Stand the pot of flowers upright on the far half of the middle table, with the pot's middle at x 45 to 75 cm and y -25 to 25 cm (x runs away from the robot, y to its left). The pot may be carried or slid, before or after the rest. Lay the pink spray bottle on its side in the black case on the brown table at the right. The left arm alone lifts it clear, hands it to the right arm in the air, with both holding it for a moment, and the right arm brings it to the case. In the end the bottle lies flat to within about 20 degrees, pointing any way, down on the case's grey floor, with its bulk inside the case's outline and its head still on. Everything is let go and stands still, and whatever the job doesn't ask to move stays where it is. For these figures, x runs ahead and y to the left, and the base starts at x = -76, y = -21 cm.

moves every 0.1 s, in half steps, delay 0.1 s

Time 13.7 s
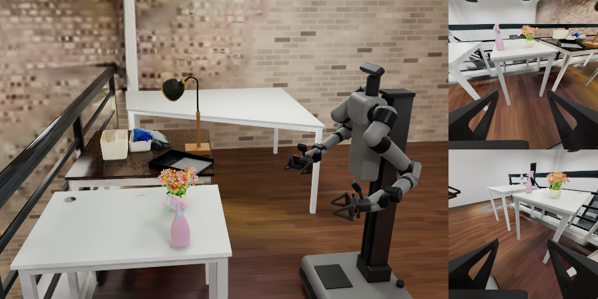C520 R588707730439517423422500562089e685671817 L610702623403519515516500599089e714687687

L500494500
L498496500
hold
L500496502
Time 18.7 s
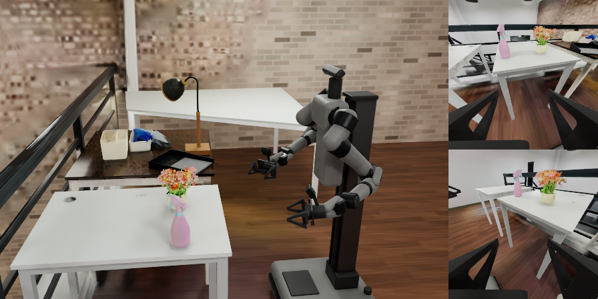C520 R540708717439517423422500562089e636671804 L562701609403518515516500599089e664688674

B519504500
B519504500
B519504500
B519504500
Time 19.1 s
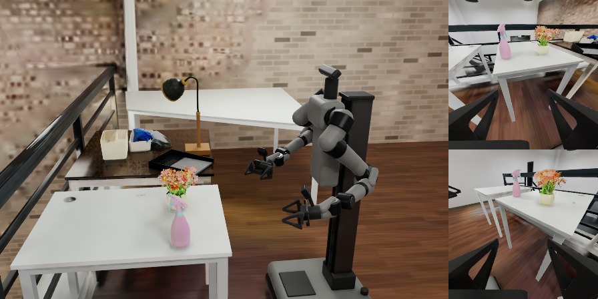C520 R536708715439517423422500562089e631671802 L557701608403518515516500599089e659688673

B519504500
B519504500
B518504500
B518504500
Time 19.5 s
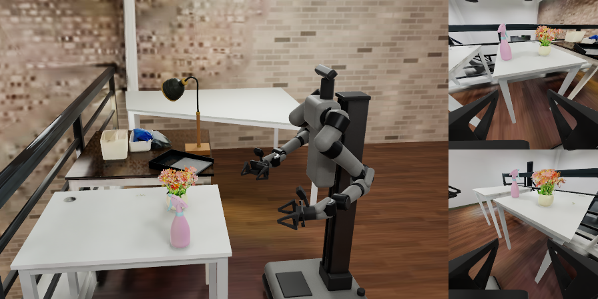C520 R531708714439517423422500562089e627671801 L552701606403518515516500599089e655688672

B518504500
B519504500
B519504500
B519504500
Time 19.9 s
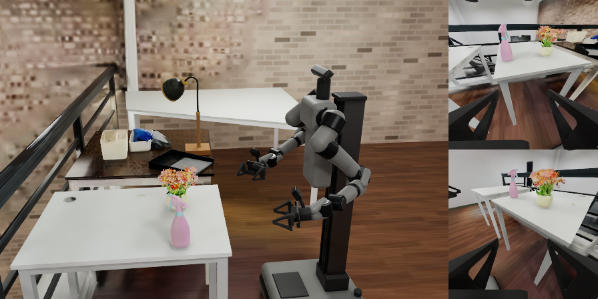C520 R526708713439517423422500562089e622671800 L547701605403518515516500599089e650688670

B519504500
B518504500
B518504500
B518504500
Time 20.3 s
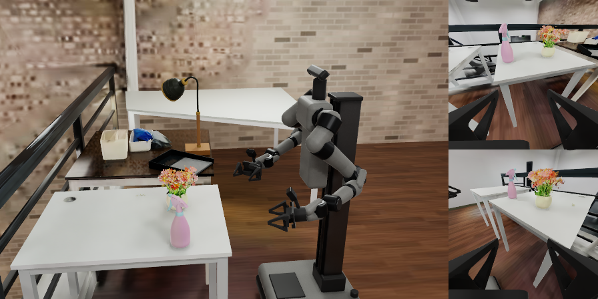C520 R521708711439517423422500562089e617671798 L543701604403518515516500599089e645688669

B519504500
B519505500
B519505500
B519504500
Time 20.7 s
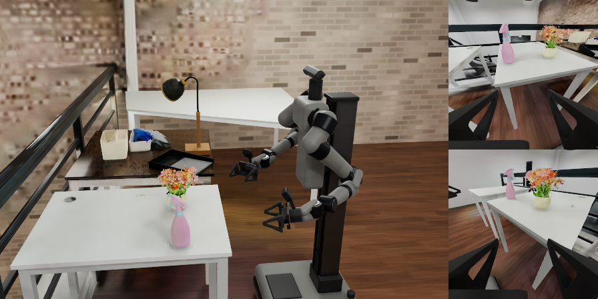C520 R517708710439517423422500562089e612671797 L538701602403518515516500599089e641688668

B519504500
B519504500
B518504500
B518504500
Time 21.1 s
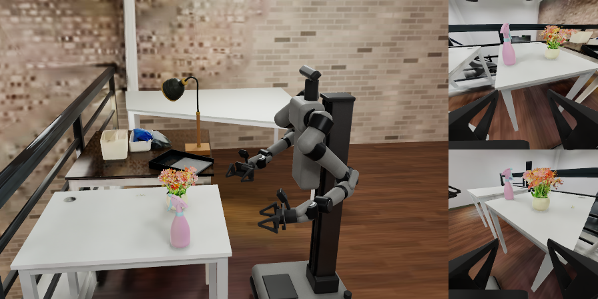C520 R512708709439517423422500562089e608671795 L533701601403518515516500599089e636688666

B518504500
B519504500
B519504500
B519504500
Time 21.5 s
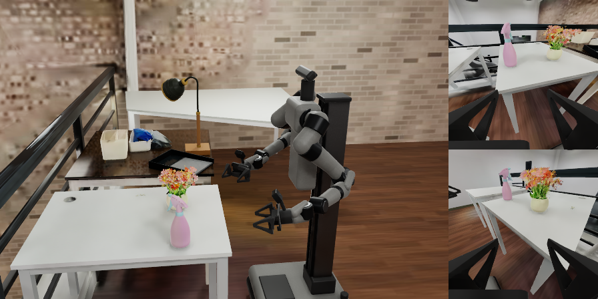C520 R507708707439517423422500562089e603671794 L529701599403518515516500599089e631688665

B519504500
B518504500
B518504500
B518504500
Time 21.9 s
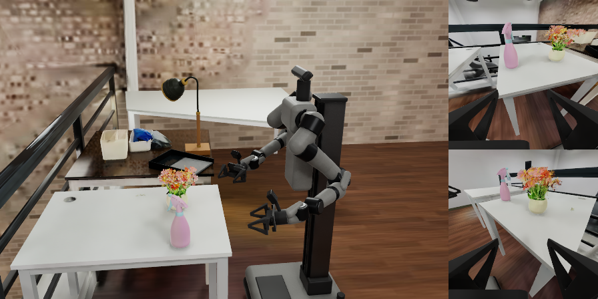C520 R502708706439517423422500562089e598671793 L524701598403518515516500599089e626688663

B519504500
B519504500
B519504500
B519504500
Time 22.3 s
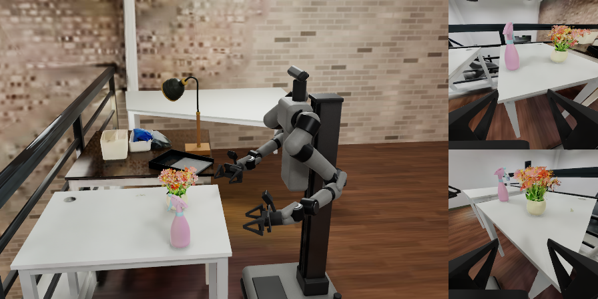C520 R498708705439517423422500562089e594671791 L519701597403518515516500599089e622688662

B519504500
B519504500
B519504500
B518504500
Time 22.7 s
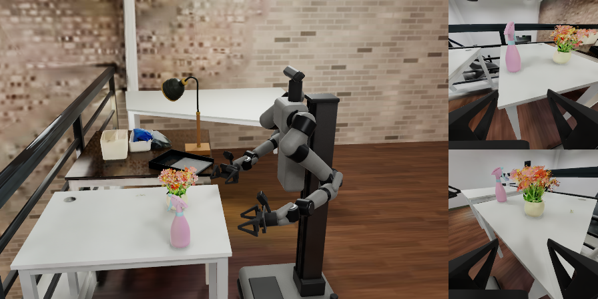C520 R493708703439517423422500562089e589671790 L515701596403518515516500599089e617688661

B518504500
B518504500
B518504500
B519504500
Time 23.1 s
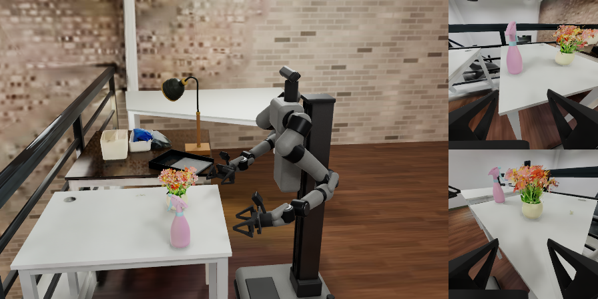C520 R488708702439517423422500562089e584671789 L510701594403518515516500599089e612688659

B519504500
B519504500
B519504500
B519504500
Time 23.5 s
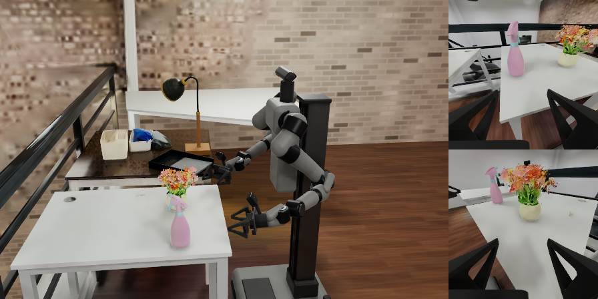C520 R483708701439517423422500562089e579671787 L505701593403518515516500599089e607688658

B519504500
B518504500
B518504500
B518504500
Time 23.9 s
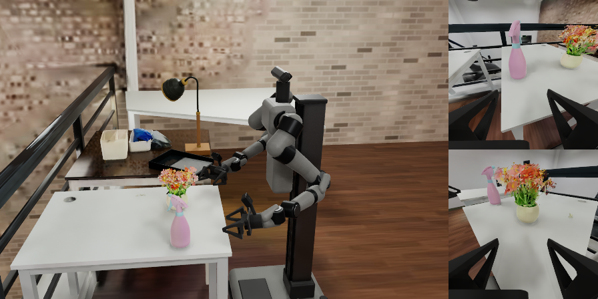C520 R479708699439517423422500562089e574671786 L500701591403518515516500599089e602688657

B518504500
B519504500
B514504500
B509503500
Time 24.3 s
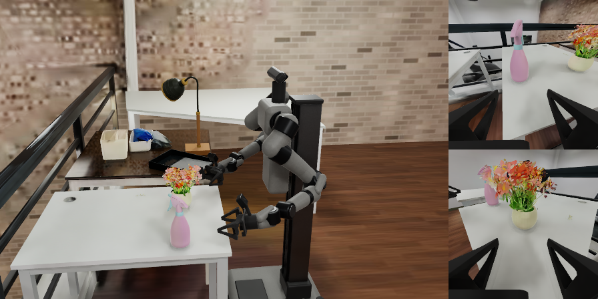C520 R474708698439517423422500562089e570671785 L495701590403518515516500599089e598688655

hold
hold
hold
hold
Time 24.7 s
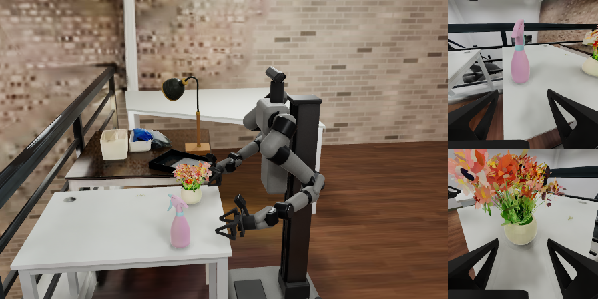C520 R473708697439517423422500562089e568671784 L494701589403518515516500599089e597688655

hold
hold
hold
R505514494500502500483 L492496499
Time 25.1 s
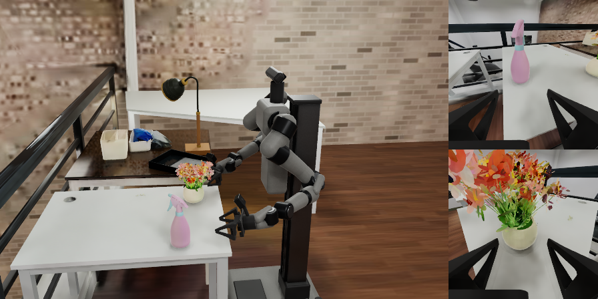C520 R473708697439517423422500562089e568671784 L494701589403518515516500599089e596688655

R509530489500504500483 L484496498
R498530478500508498482e484514484 L480496500e467512508
R483518472500510500492e472518483 L476496499500500502500e460514514
R455500467500514504500 L476494501
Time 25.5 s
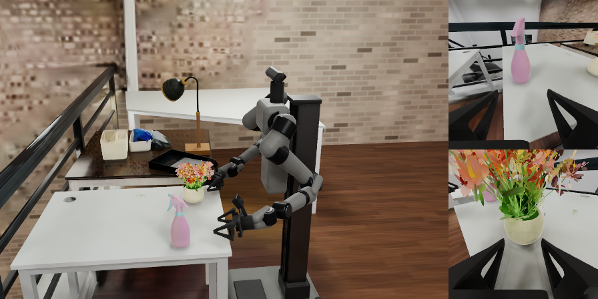C520 R474714694437519425423502564064e568674781 L492702589403519515516501599089e594689655

R440494465500522504500 L476494501
R434490462498528502500 L480496500
R427490466498530502500 L482498498e469508509
R443490473498524500500 L486498496e466508514
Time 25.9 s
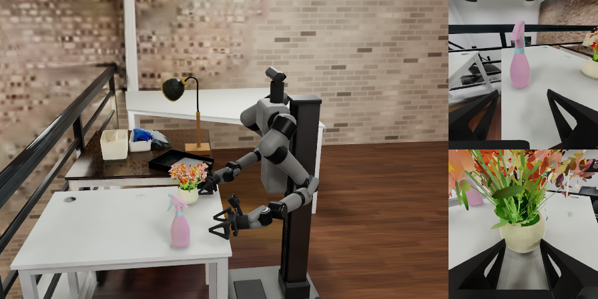C520 R464715687426518435434500575061e564682770 L488701590403518516516500599089e590691656

R442490477500520500500 L484494498
R434494477500520500500 L482496500
R442492479500516502500 L484498500
R440488481498512502500e482524432 L486498498e477504507
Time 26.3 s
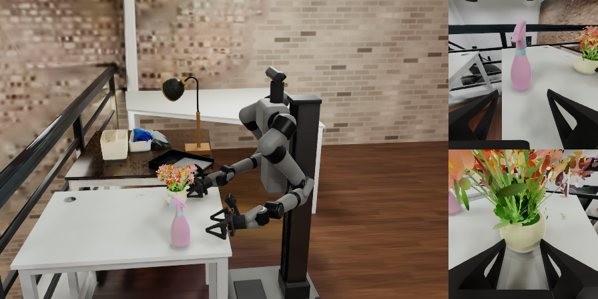C520 R453715683418519445445500583061e560689760 L485701590403517516516500599089e585692657

R431494484500512500500e478522425 L486500496e473504509
R425494486498512500500 L484496500
R423492489500510500500 L484498500
R420490491500508500500 L486500500
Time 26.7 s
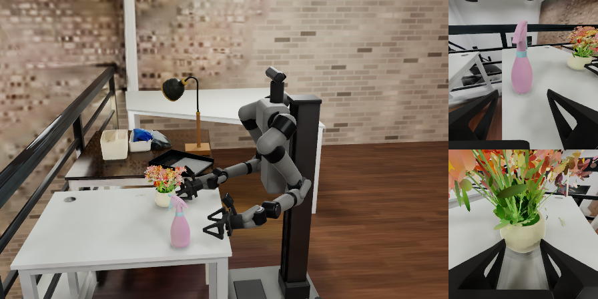C520 R440715679414518453452501588061e554693746 L482700589403517516516501599089e582693658

R422490491500508502500e454504441 L486498498
R424490492500508502500e457500437 L484500498e479502504
R425492488498508500500 L482498496e477502504
R425488488498508500500 L484498500
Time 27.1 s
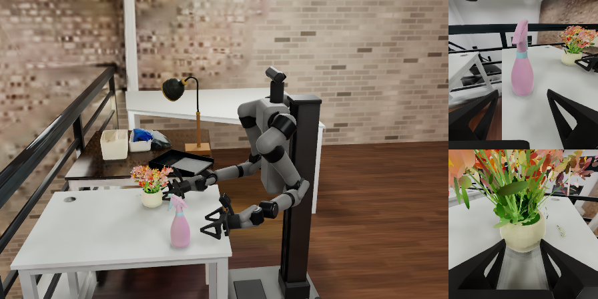C520 R425716677411518458457500590061e544694736 L480700589403518515516501599089e579694657

R423486489500508502500 L486498502
R421484489500508504500 L484500500
R423484489498508502500 L484498498
R423484489498508502500e440470447 L490498497
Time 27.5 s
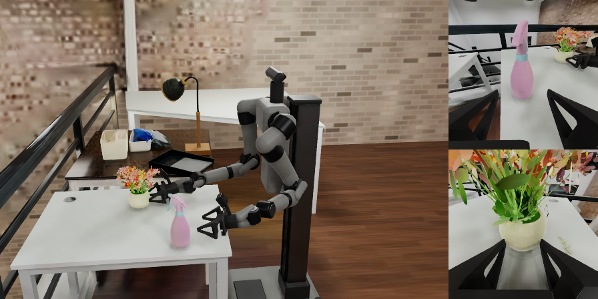C520 R411716675410519462461500592062e532691728 L477700590403517516516500599089e577694657

R423482487500508504500e438464445 L496500498
R431482484498506502500 L498502496
R455480485 L498502496e487500507
R461480490498502502500 L498500498e487500507
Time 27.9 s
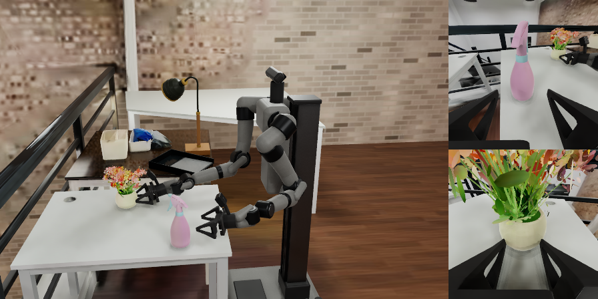C520 R398716674408519467466500594062e520685719 L477700590403517516516501599089e577694657

R463488492500504502500 L496496500
R465490490
R471484491
R475484493498502502500
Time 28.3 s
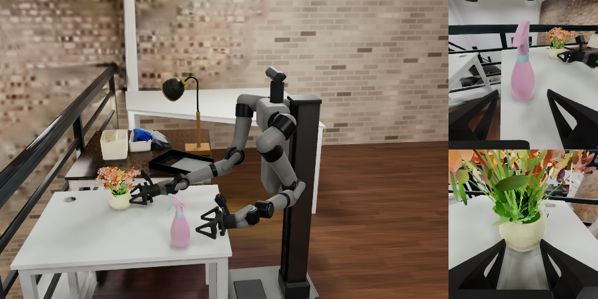C520 R391716673407519468468500595062e513680716 L476700590403517515516500599089e575695658

R479486494
R481488492500502502500
R483488494
R483488494e478470479
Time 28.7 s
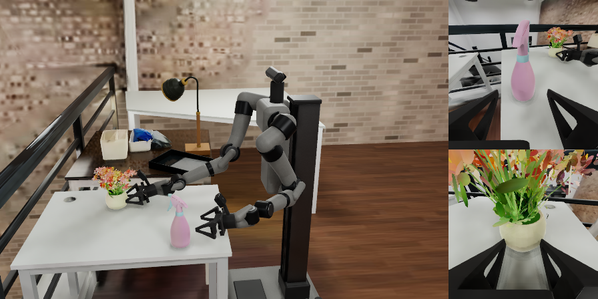C520 R387716673407519470469500595062e508675714 L476700590403517516516501599089e575695658

R483488494e478470481
R491488489
R497486488
R499490494
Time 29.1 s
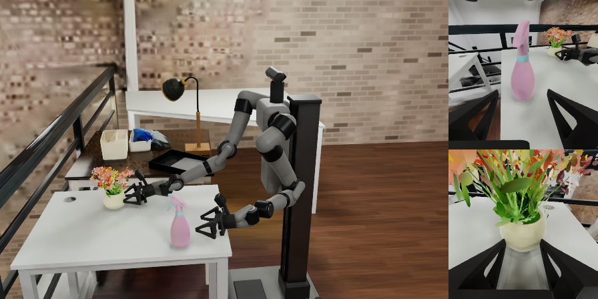C520 R385715673406518471470499596062e505671712 L476700590403517516516501599089e575695658

R499492494
R501496494
R501496494
R500496496
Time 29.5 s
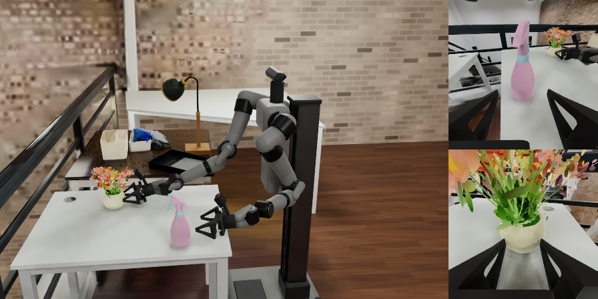C520 R385715673406518471470499595062e505671712 L476700590403517516516501599089e575695658

R498494496
R498494496
hold
hold
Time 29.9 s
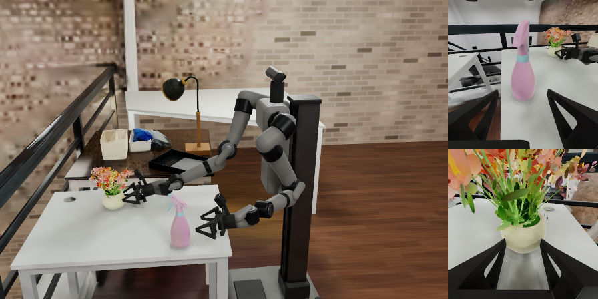C520 R385714672406518470470500595062e506672712 L476700590403517516516501599089e575695658

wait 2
R529496507 L484502502
R559492517 L465504506
R554508522 L469500505
R558536539501502492500 L476496499
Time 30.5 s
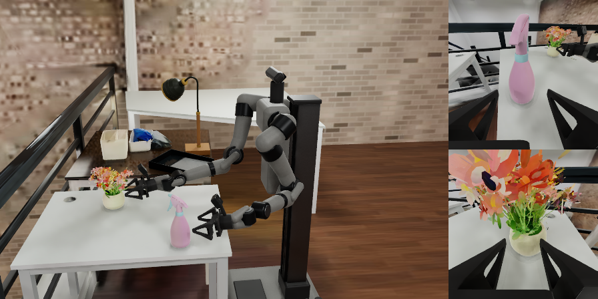C520 R390708671406514468468499595062e514680714 L472701591403517517517500599089e573695657

R564510537500496498500 L474502499
R571486530498492504500 L466502502
R550504524 L476498499
R549506526500488498517 L476500499
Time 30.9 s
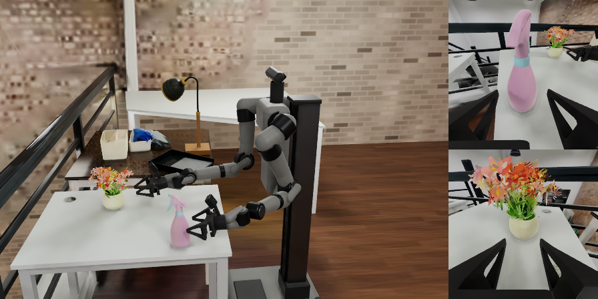C520 R401708678407514467466500594062e527689721 L467702592403517516516500599089e570695656

R554486524498480502517 L472502501
R555478530499480506509 L468498502
R542498521500486502500 L478496500
R534502518500488500512 L482498498
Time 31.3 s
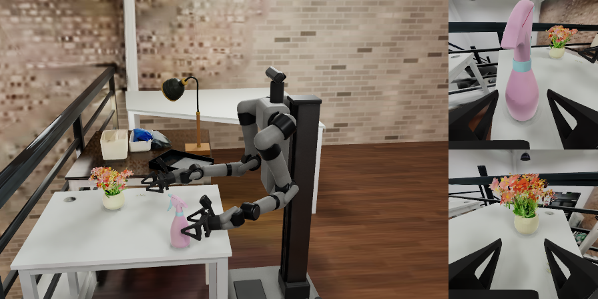C520 R409704682411511455455500589078e536693729 L462703592403517516516499599089e568696655

R528492517498488502512 L484500498
R526490521500490502508 L484498500
R522496521500492500500 L486496500
R519498514500494500500 L488496499
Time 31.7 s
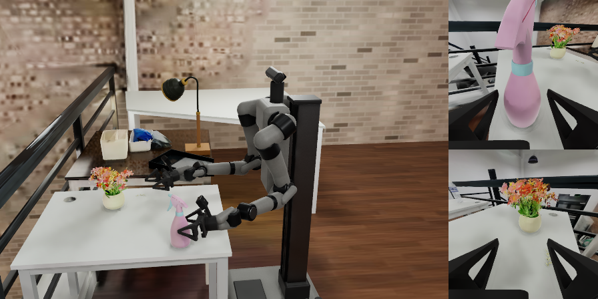C520 R415702684415509448447500585089e540694734 L459704593403517516516499599089e566696654

R516498516500496500500 L490496497
R517498514500494500500 L490498497
R515496514500494500500 L490498499
R515496514500496502500e515500506 L490496499
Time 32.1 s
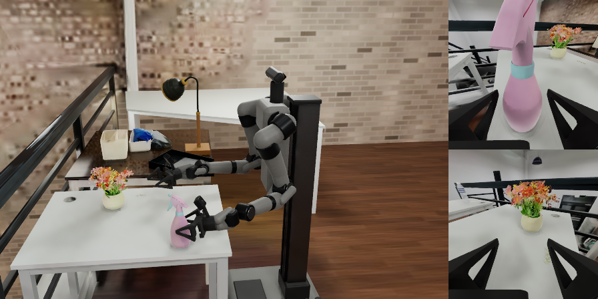C520 R417701685418508444444500583089e542694736 L457704593403518516516499599089e565696654

R511498509e514500502 L492494497
R507502509 L496494498496500502463
R503498506 L498494498496500502463
R502496504 L498496498498498502478
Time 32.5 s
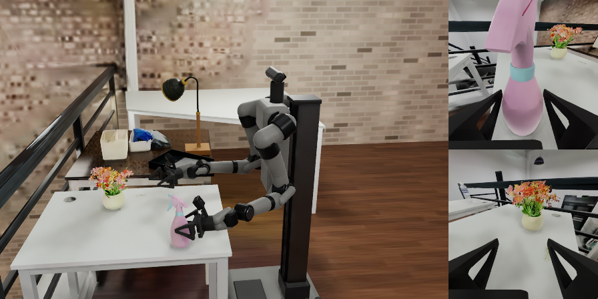C520 R419701686419507442442500582089e544694737 L456704593403517516516500599071e564696654

R502498504 L498496498498498500487
R502498504 L498496498498498500487
R502498504 L500496498498500500487
R502498504 L500496498
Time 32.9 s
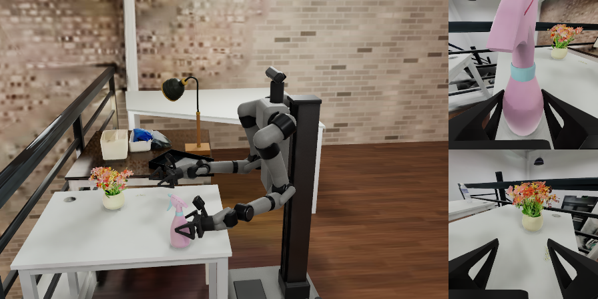C520 R419701686419507442442500582089e544694737 L456704593403517516516500599066e564696654

R500498504 L500496498
L500496498
L500496498
hold
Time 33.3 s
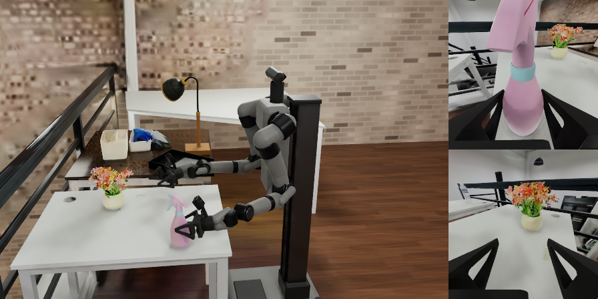C520 R419701687418507443443500582089e545694738 L456704593403517516516500599066e564696653

hold
R521490508498490504500 L500466502
R542480519495482508500 L500436502
R532490518498488504500 L500446502
R535490514496486504500 L498450514502506504490
R548478518493478509500 L501442526506512503490
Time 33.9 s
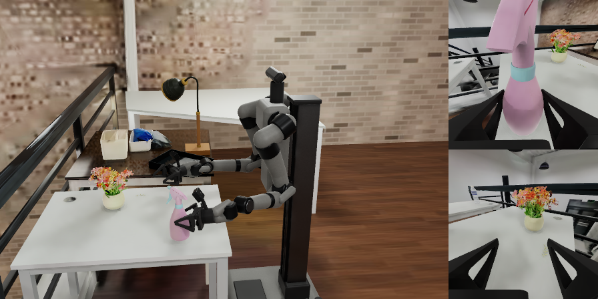C520 R425699690423503436436499577089e549694742 L456696593403518515515501599066e564696653

R551480526495480509500 L501426530504514504490
R556484522495478507500 L499440546503520506490
R560478521493476509500 L499454566505526507490
R552480524495480509500 L501466564507526505490
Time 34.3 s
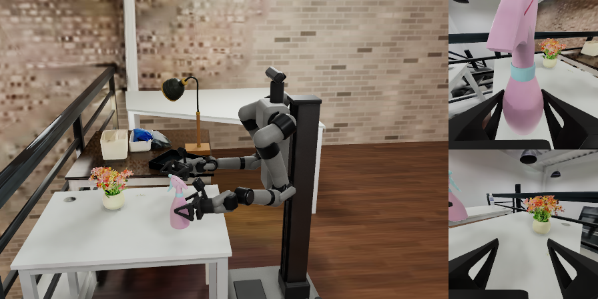C520 R435695695434494425425498566089e555694748 L456685599404515524525500597066e565696651

R556482520495478509500 L502474571509528505490e520496486
R562476525493474511500 L506486575509530505490e526496487
R552480522495478509500 L504490567506528505490
R554480520495480507500 L505490565506528505490
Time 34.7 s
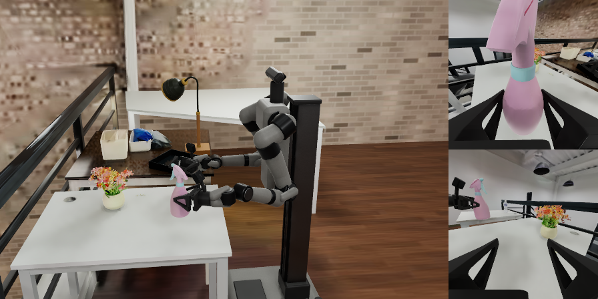C520 R446691700447486416416494554089e561692754 L456681612410510542541496591066e567695649

R562474523493476509500 L506484575507530507490
R552480522495480509500 L506488567507526507490
R552482522495478509500 L507486565507526507490
R560476525493474509500 L506484573507530507490e512496481
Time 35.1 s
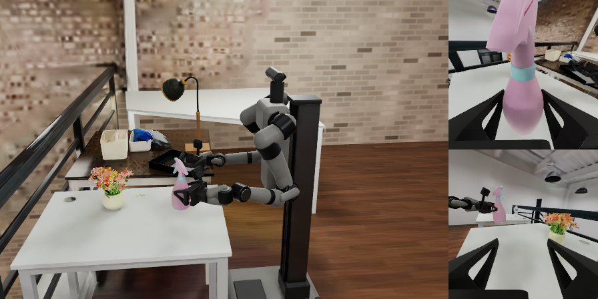C520 R457686705462480410409490541089e565690759 L456680624418505557556495582066e569695649

R550482524495480507500 L505486565507528505490e511494477
R525494509498490504500 L507490561507526505490
R508496501e501492512 L506488571507530507490
R500496500e499492512 L505488563507528505490
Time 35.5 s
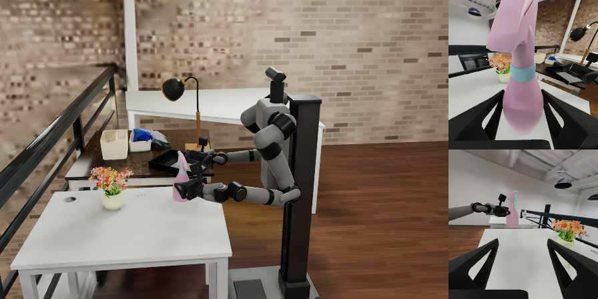C520 R464684709473476407406487531089e568688761 L457677637429500571571494571066e570695646

L505490559507526505490
L504484569509530507490
L505484563507528507490e497494472
L506484557505526507490e496492465
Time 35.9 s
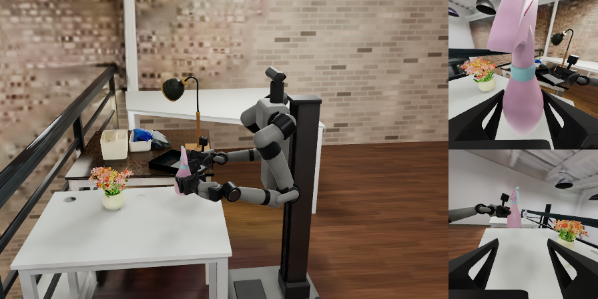C520 R465684709473476407406487530089e568688763 L457676651444494582583493556066e568695644

L505484565507528505490
L503484559507524505490
L504482557507526507490
R500496500 L505484565507530507490e475490469
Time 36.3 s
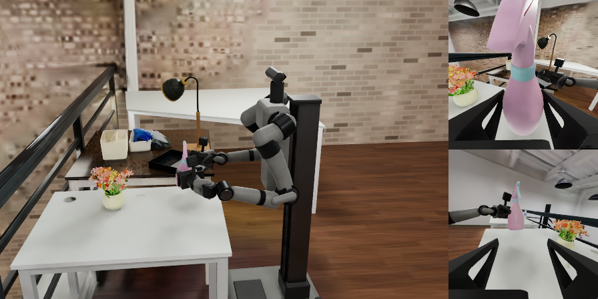C520 R465684709473476407406487531089e568688763 L458675661456489589590494543066e567694640

L506486557507526507490e478488467
L504486553505524507490
L502486557506524505490
Re499492512 L504482555506526505490
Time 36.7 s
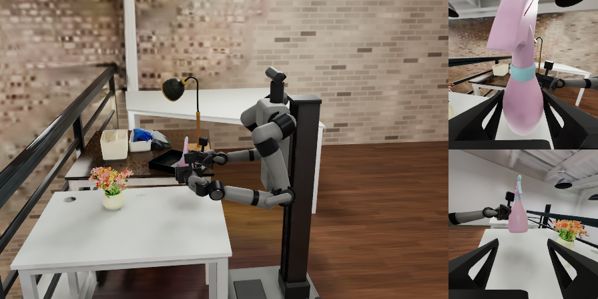C520 R465684709473476407406487531089e567687763 L458673675475483595597496524066e562693635

Re499492512 L503486528504514504490e478488479
L501490524504512504490e482488478
L503492527504512502490
L503490527504514502490
